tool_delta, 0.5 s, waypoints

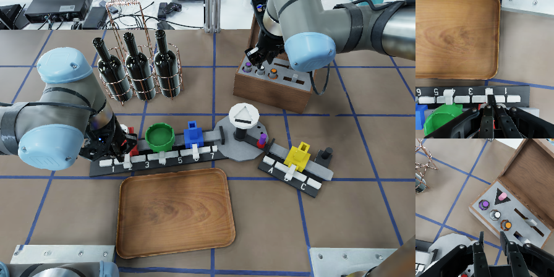R 158 503 583, 1 94 34, 91 -15 39, 32. L -237 599 325, 1 100 -1, -99 0 -15, 1. Camera 702, -1 84 54, 100 1 0

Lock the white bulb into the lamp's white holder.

R508500545465551579501 L499500494500500500499
